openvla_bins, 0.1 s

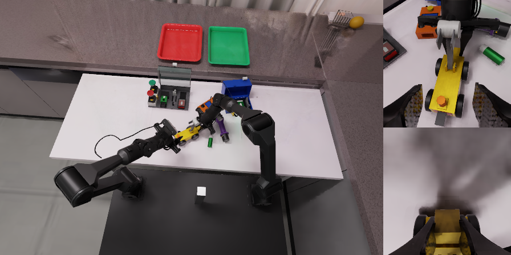R 39 7 1078, -44 59 68, 47 79 -39, 22. L -68 28 929, 52 -23 82, 65 73 -21, 51. Camera 995, 2 -46 -89

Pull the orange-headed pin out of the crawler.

128 128 128 128 128 128 0 122 136 136 131 133 120 132
